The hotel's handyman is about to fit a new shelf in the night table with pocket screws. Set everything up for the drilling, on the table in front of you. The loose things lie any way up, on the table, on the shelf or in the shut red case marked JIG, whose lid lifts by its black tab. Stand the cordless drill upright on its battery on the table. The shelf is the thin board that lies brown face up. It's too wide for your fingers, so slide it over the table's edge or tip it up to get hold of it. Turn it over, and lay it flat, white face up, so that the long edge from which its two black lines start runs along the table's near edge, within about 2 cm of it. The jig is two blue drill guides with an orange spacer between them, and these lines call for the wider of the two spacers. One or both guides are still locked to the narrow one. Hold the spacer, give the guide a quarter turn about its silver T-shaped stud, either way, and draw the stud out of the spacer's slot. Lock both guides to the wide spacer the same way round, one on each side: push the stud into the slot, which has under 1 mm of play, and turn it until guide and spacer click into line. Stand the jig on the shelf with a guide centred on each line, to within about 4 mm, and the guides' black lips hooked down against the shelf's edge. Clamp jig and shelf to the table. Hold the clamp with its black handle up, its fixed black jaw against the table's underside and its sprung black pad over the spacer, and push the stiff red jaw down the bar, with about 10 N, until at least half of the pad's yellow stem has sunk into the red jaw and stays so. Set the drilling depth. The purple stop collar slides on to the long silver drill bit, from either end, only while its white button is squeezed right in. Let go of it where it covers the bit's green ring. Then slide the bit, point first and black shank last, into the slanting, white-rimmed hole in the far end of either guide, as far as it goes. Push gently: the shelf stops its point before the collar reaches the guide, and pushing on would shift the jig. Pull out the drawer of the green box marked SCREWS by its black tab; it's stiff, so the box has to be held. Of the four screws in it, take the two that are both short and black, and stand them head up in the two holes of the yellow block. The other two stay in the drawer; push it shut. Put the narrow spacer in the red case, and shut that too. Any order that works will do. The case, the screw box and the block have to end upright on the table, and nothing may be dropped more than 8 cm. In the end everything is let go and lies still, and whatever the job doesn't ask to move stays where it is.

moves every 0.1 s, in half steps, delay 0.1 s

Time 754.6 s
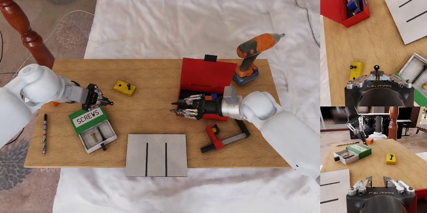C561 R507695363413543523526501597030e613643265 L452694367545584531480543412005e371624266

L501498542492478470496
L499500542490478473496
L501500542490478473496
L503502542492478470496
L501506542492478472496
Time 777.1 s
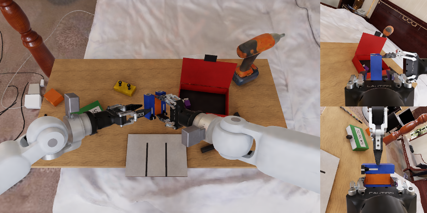C561 R493673353437550559500423564060e616606265 L489671348580538548561449439052e363638248

L517510509
L504506506500500502467
L500504502500500502467
L498502500500500500477
L500502500500500500490
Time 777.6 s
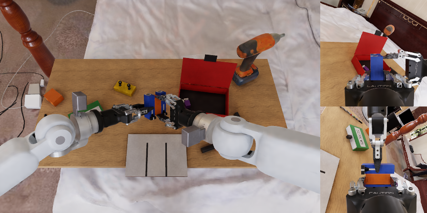C561 R493673353437550559500423564060e615605265 L491673349579538547561449439030e365640252

L500502500500500500490
L500502498500500500490
R500500500489494493490 L500500498513506507490
R500500498477488486490 L500500500525510514490
R500492504475488484490 L500496502527512516490
R498492504475488484490 L498496502527512516490
R498494504473486484490 L498496502527512516490
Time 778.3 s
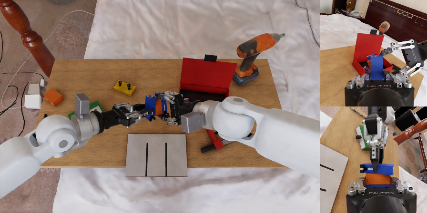C561 R493674352439567543485438577060e611600268 L491673349579538547559470425030e365639252

R498494506473486486490 L498496502527512516490
R498492506475488486490e454482535 L496496502527512516490
R498494506475488484490 L498496502527514516490
R496494506473486484490 L496496502527514516490
R496494506473488484490 L496496502527512514490
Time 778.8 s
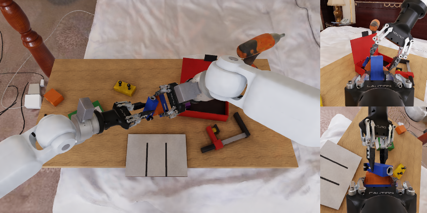C561 R493675352447584515466463587060e598594277 L491673349579539547551499414030e365638252

R496494506473488484490 L498496502527512514490
R498496504473488484490 L498498502527512516490
R496498506485494493490 L498498502517506509490
R496500506e489510509
L496498494
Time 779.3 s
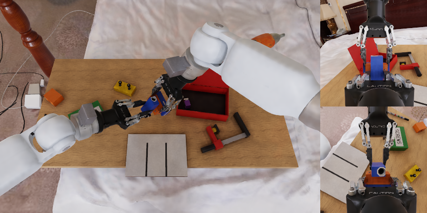C561 R493674352456590497456481588060e585592285 L491673350579538548544519412030e364637252

L491494493
L489494491
L487494489
L487492489
L485490491
